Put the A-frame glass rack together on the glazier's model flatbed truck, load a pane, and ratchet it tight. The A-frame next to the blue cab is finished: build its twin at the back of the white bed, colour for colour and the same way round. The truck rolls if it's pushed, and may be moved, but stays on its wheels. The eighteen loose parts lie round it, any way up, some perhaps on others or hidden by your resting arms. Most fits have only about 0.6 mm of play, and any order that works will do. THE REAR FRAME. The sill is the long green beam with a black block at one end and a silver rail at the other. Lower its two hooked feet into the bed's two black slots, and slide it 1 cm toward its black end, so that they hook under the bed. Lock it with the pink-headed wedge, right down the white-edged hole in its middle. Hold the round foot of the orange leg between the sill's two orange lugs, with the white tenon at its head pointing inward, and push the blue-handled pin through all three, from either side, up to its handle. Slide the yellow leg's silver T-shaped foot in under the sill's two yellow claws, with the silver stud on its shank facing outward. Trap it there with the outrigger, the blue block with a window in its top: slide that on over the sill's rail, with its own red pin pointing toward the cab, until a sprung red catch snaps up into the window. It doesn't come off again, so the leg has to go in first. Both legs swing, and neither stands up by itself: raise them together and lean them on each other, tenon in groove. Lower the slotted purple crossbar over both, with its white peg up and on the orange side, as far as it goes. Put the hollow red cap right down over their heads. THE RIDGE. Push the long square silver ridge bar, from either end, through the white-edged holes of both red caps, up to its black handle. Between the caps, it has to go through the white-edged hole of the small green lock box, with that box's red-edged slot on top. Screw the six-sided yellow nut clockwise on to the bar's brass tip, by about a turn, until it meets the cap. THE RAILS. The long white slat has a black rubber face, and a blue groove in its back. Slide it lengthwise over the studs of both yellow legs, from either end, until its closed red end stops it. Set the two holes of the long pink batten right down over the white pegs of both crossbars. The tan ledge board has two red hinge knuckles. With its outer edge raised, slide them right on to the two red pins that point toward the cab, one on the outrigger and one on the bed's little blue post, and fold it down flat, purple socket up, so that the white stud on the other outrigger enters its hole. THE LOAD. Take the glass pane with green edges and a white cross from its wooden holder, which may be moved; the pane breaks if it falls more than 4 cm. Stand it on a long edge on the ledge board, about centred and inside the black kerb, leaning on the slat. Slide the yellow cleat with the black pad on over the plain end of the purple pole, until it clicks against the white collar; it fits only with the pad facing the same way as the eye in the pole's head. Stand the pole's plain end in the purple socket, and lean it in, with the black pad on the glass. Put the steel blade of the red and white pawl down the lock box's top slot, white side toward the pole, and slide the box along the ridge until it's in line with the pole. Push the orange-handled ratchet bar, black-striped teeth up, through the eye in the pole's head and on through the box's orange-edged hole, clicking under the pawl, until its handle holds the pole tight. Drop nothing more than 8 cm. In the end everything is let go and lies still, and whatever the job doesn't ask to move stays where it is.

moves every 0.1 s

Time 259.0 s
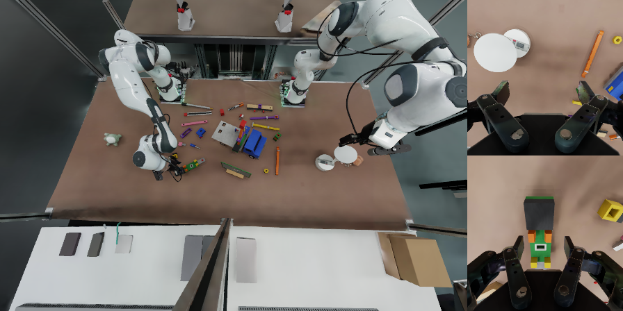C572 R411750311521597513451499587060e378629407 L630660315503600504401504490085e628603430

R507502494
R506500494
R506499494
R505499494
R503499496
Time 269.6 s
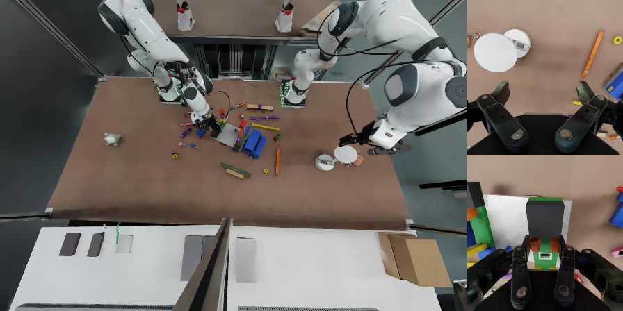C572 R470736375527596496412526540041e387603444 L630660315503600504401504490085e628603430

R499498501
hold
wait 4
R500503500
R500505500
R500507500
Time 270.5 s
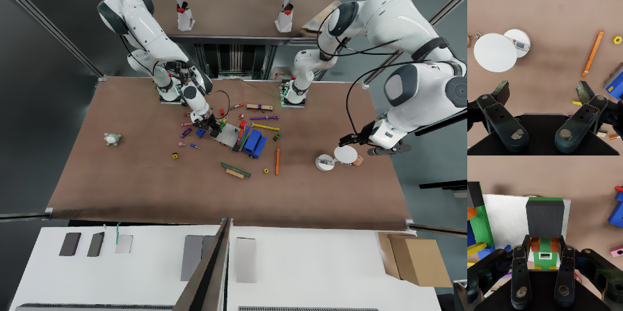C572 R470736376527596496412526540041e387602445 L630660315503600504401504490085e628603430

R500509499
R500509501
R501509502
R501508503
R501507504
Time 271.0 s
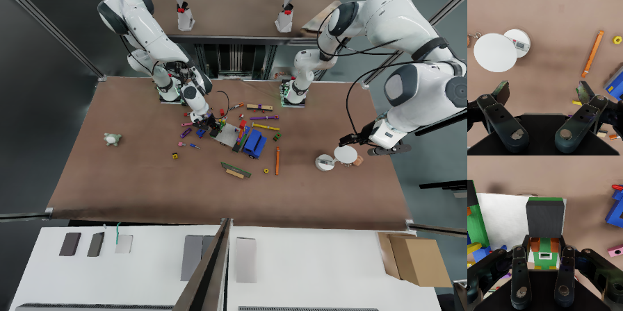C572 R468737377526596496412525540041e387602445 L630660315503600504401504490085e628603430

R501507504
R501506505
R502508504503501500490
R502510503506501502490
R503511502509501503490
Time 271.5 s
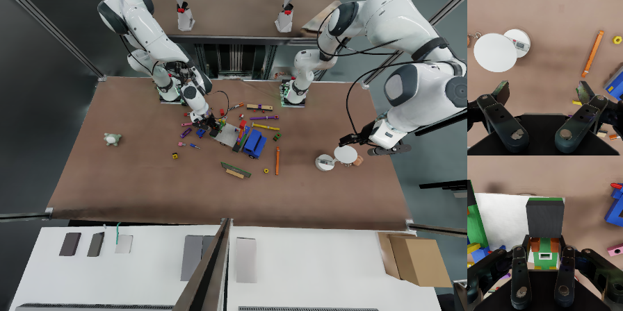C572 R468738378525597497412524541041e387603445 L630660315503600504401504490085e628603430

R505512499510500504490
R508512494511499505490
R511513490510499505490
R514515488511500504490
R515517487511500504490
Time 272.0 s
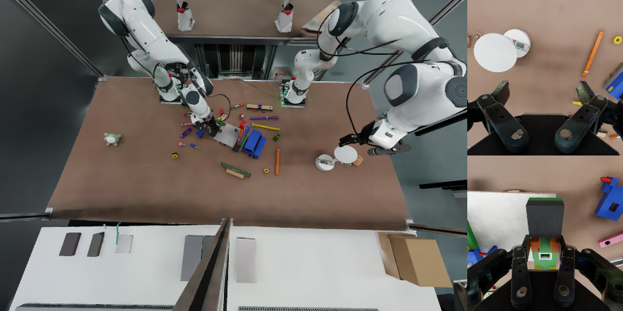C572 R467739379519598508411514543041e388604442 L630660315503600504401504490085e628603430

R515518487511500504490
R515519486511500504490
R515518486511500504490
R514518487511499505490
R514516487508499503490
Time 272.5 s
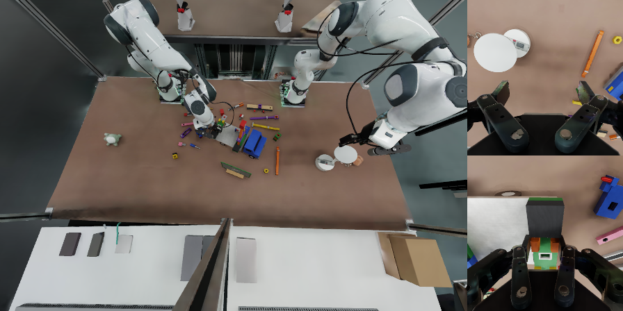C572 R468741377513597519411503545041e391608436 L630660315503600504401504490085e628603430

R514515487506499501490
R513514489504500500490
R510514492503500500490
R509514494
R509513495
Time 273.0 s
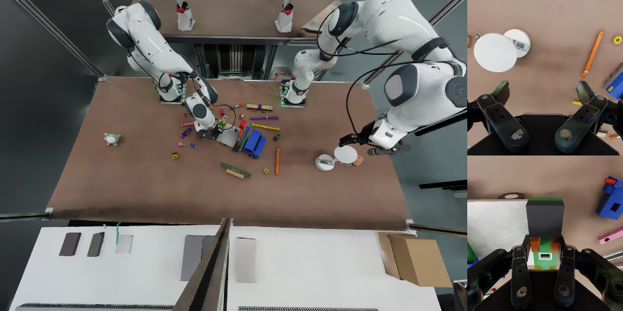C572 R469742376512597521411502545041e393610433 L630660315503600504401504490085e628603430

R509513495
R509513495
R508513495
R507513496
R504513498
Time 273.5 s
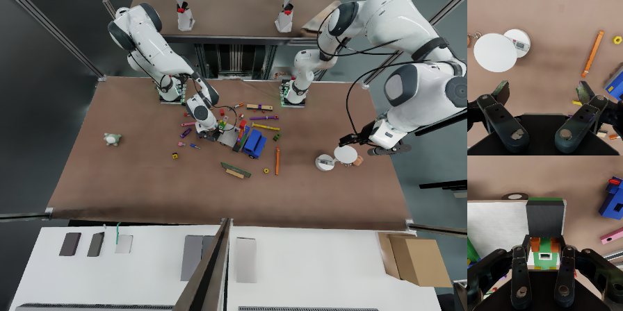C572 R470742374512597522411501545041e394611432 L630660315503600504401504490085e628603430

R502513499
R501513500
R501513500
R501513500
R501507500
R501501500
R501496500
R501490500
R501490501
R500491501
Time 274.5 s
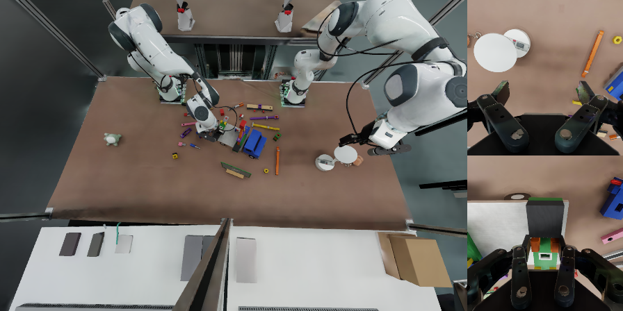C572 R471741374512597522411501545041e394612431 L630660315503600504401504490085e628603430

R499492502
R499493503
R499494503
R499494503
R499495502
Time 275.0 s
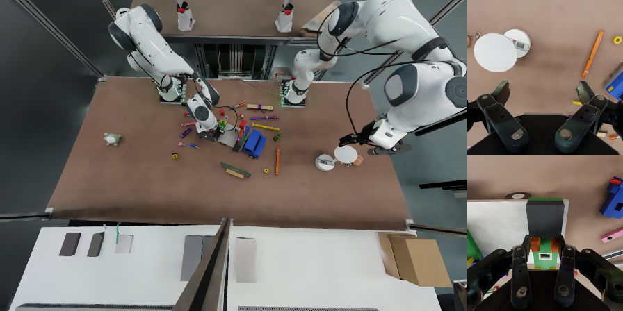C572 R471741374512597523410501545041e394612431 L630660315503600504401504490085e628603430

R499495502
R498496502
R498496502
R499497502
R498499502
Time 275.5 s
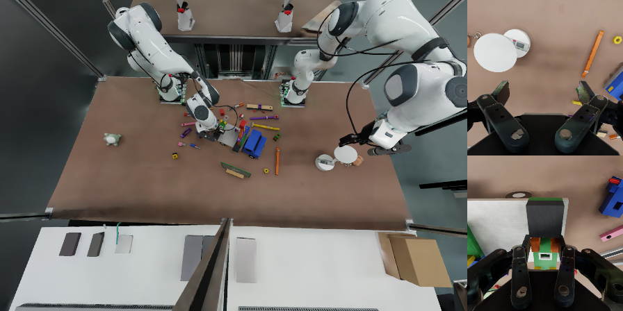C572 R471739374512597523410501545041e393611432 L630660315503600504401504490085e628603430

R498500502
R498501503
R498501503
R498501502
hold
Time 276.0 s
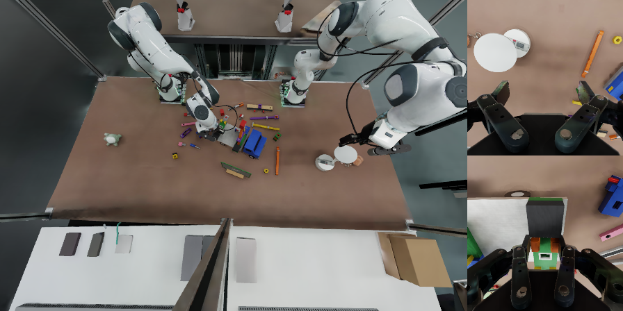C572 R471739374512597523410500544041e393611432 L630660315503600504401504490085e628603430

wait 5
R502501500
hold
hold
R501499500496500498490
R500497500491500496490
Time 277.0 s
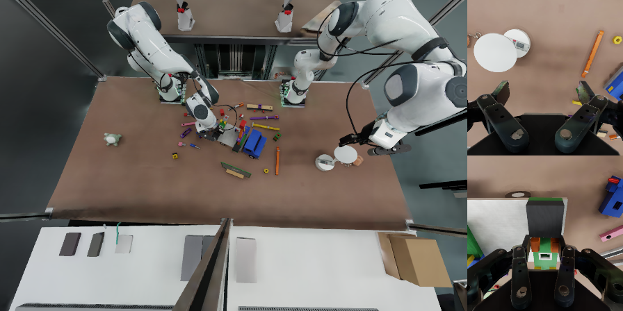C572 R471739374513597522411501545041e393611432 L630660315503600504401504490085e628603430

R498495503488500494490
R495492506486499494490
R493490508486499493490
R493489508486498493490
R493489507486498493490
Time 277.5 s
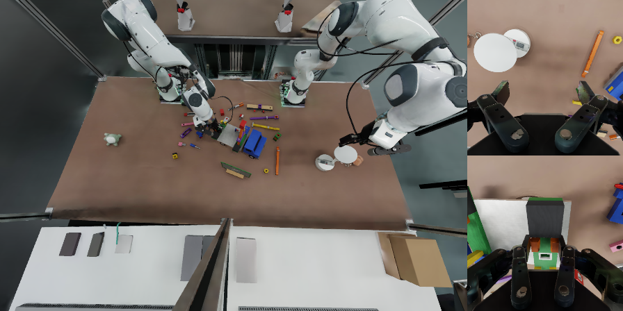C572 R471738374521598505412516545041e390606439 L630660315503600504401504490085e628603430

R494490507486498493490
R496493506490498495490
R498495505495498497490
R501496503498498499490
R503496500
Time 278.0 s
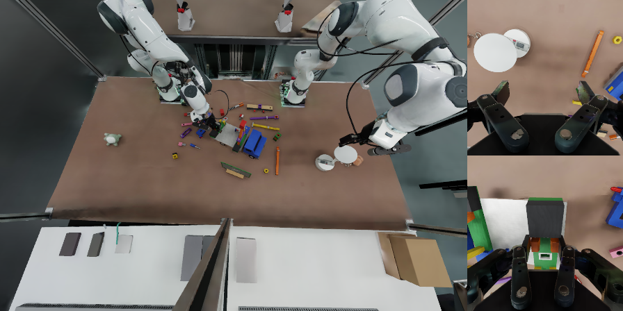C572 R469736376525597494413525542041e387602445 L630660315503600504401504490085e628603430

R505496499
R504497499
R504497499
R503497498
R502498498
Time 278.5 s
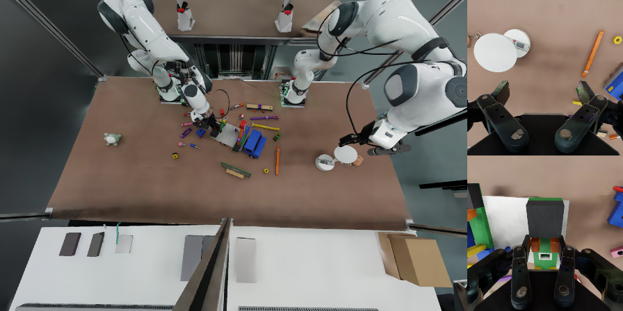C572 R469736376526596493413526541041e387602445 L630660315503600504401504490085e628603430

R501499498
R501500498
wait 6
R501504501
R501506501
R501508501
R500511500
R500512502
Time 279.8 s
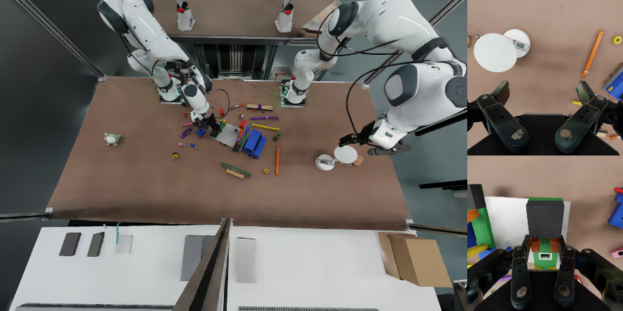C572 R470735376526596493413527541041e387602445 L630660315503600504401504490085e628603430

R499512504
R498511506
R498510507
R497510508
R497510508
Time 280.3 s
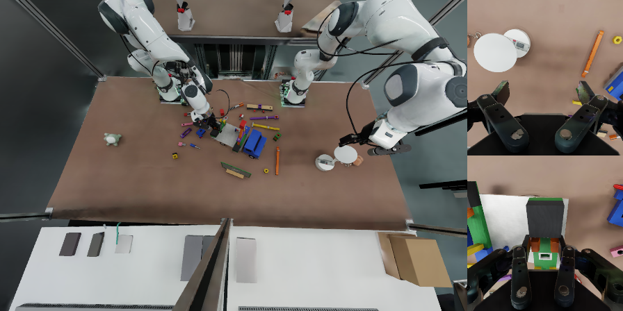C572 R469737377526596494412526541041e387602445 L630660315503600504401504490085e628603430

R498511505502500501490
R499511502504500502490
R500512500506500503490
R501513498508500505490
R503513494509500505490
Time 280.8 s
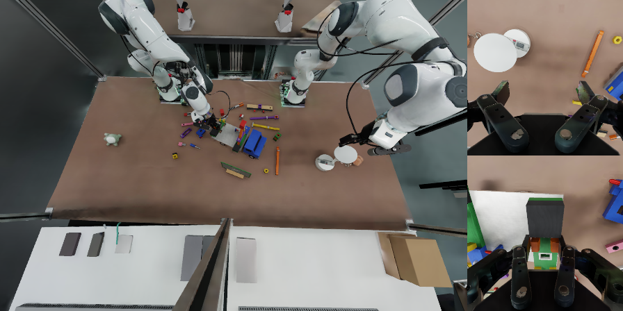C572 R468738379523597500412521542041e388603444 L630660315503600504401504490085e628603430

R504514492510500505490
R505515490509500506490
R505516489509501506490
R504517489509501506490
R503517488509501507490
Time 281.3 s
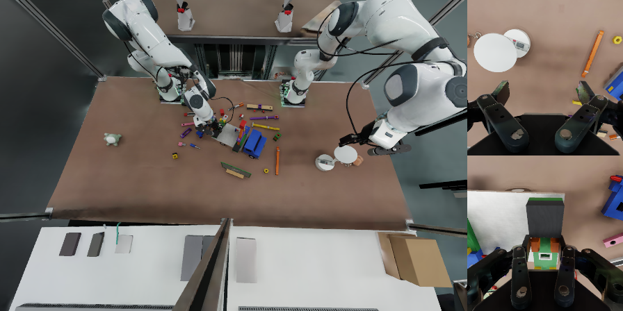C572 R470740378518598512410511543041e391606439 L630660315503600504401504490085e628603430

R503517488509501507490
R502516487509501507490
R501515487506501506490
R500515487503501505490
R499514489501501504490
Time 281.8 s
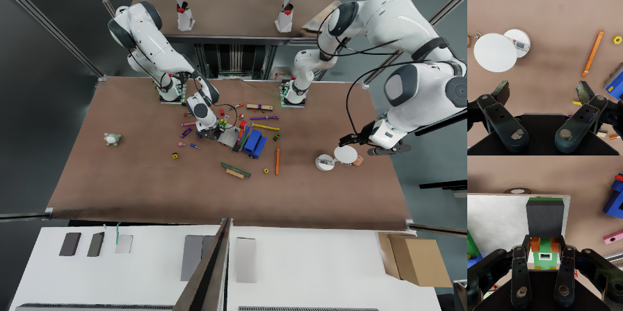C572 R472742376514597521410504543041e394610433 L630660315503600504401504490085e628603430

R496513492500501504490
R495513493500502504490
R495513493499502504490
R495513493499502504490
R495513493499502504490
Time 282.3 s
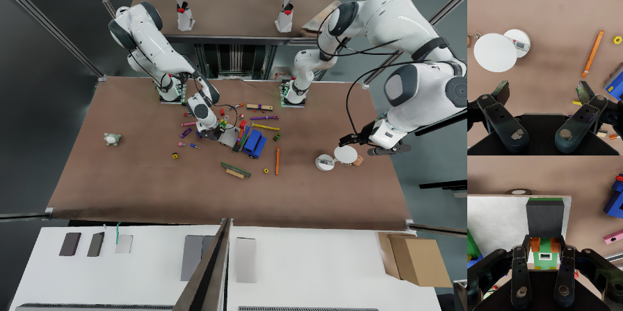C572 R472742375514597521410503544041e394611433 L630660315503600504401504490085e628603430

R495513494499501504490
R496513495
R496512496
R496512496
R496512497
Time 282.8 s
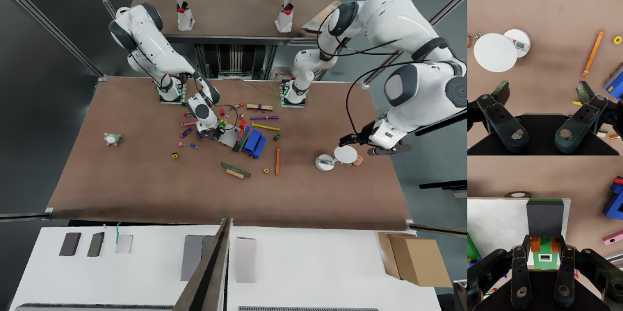C572 R472742375512597520410502544041e394611433 L630660315503600504401504490085e628603430

R497512497
R497506497
R497500497
R497494497
R497489497
R497489498
R496491498
R496493499
